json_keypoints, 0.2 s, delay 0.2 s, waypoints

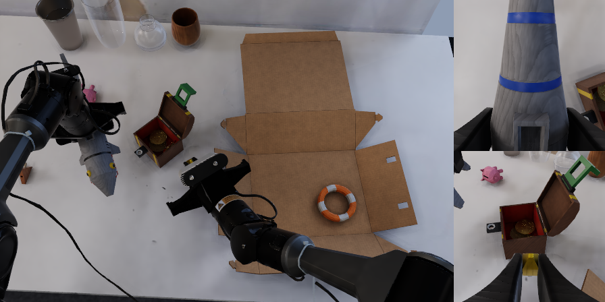R 313 73 136, 73 52 -44, 58 -82 -1, 11. L 377 285 138, 23 9 -97, 41 -91 1, 54. Camera -3 3 857, 44 1 -90, 5 -100 2
{"right": {"points": [225.3, 10.4, 188.7, 303.7, 85.8, 135.8, 321.7, 60.3, 135.3]}, "left": {"points": [348.5, 274.5, 254.6, 391.6, 251.6, 138.9, 361.5, 319.0, 137.9]}}

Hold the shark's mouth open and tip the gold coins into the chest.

{"right": {"points": [195.5, -14.7, 200.5, 279.9, 43.9, 137.6, 289.4, 26.3, 137.2]}, "left": {"points": [311.8, 298.8, 240.6, 341.8, 278.3, 122.6, 322.6, 332.6, 122.4]}}
